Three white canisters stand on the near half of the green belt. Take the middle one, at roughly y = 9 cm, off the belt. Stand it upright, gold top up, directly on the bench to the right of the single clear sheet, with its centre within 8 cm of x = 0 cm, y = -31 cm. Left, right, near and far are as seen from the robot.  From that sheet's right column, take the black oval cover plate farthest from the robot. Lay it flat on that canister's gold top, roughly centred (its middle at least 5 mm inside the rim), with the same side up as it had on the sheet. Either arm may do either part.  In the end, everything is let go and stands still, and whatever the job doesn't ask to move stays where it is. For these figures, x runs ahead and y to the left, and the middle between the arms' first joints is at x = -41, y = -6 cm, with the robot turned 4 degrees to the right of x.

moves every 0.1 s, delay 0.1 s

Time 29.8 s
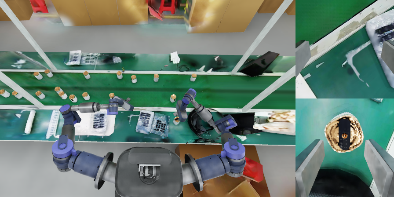C562 R569823377501600500482500598044e635787343 L463808399525591534581500442072e360756362

R499483501
R499496501
hold
hold
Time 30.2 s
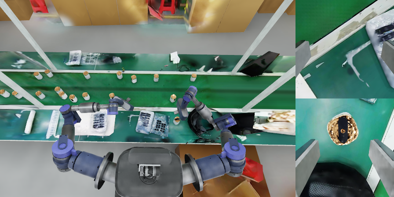C562 R568817378500600500482500598050e634785346 L463808399525591534581500442072e360756362

hold
hold
hold
hold
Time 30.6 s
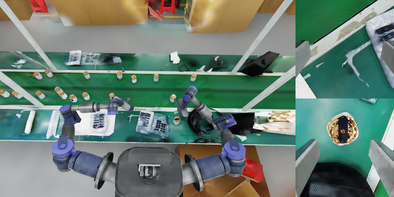C562 R568817378500600500482500598050e634785346 L463808399525591534581500442072e360756362

hold
hold
hold
hold
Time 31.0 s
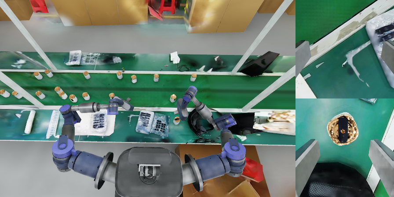C562 R568817378500600500482500598050e634785346 L463808399525591534581500442072e360756362

hold
hold
hold
hold
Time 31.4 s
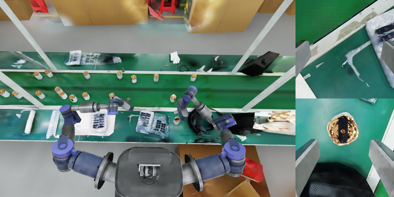C562 R568817378500600500482500598050e634785346 L463808399525591534581500442072e360756362

done
